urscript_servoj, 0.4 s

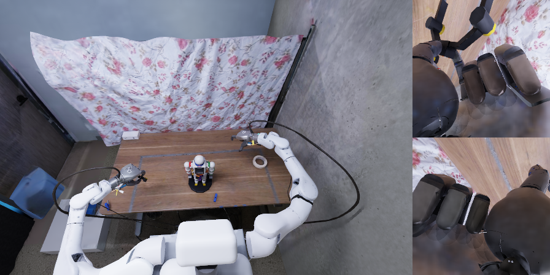R joints 11 -67 -64 -79 -17 36 28, 661 -263 274, 15 9 -98, -91 -37 -17, 84, tips -56 -108 237, -59 -207 243, -20 -140 138, -1 -142 133, 16 -149 128. L joints 97 67 -50 -101 38 -53 -5, 435 378 269, 36 4 -93, 87 -39 32, 13, tips -80 151 210, -81 178 216, -43 152 124, -25 150 119, -8 162 111. Camera -118 13 1284, 65 -4 -76, -6 -100 1
servoj([0.1908, -1.1658, -1.1134, -1.3800, -0.2967, 0.6252, 0.4806]) # right
rq_move(27) # right
set_thumb([-0.056, -0.108, 0.237]) # right
set_index([-0.059, -0.207, 0.243]) # right
set_middle([-0.020, -0.140, 0.138]) # right
set_ring([-0.001, -0.142, 0.133]) # right
set_little([0.016, -0.149, 0.128]) # right
servoj([1.6963, 1.1731, -0.8739, -1.7712, 0.6590, -0.9329, -0.0860]) # left
rq_move(220) # left
set_thumb([-0.080, 0.151, 0.210]) # left
set_index([-0.081, 0.178, 0.216]) # left
set_middle([-0.043, 0.152, 0.124]) # left
set_ring([-0.025, 0.150, 0.119]) # left
set_little([-0.008, 0.162, 0.111]) # left

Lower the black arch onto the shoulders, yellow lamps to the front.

rq_move(22) # right
set_thumb([-0.056, -0.109, 0.237]) # right
set_index([-0.059, -0.206, 0.243]) # right
servoj([1.6622, 1.2251, -0.7920, -1.8840, 0.4011, -0.6910, -0.1097]) # left
rq_move(255) # left
set_thumb([-0.080, 0.150, 0.210]) # left
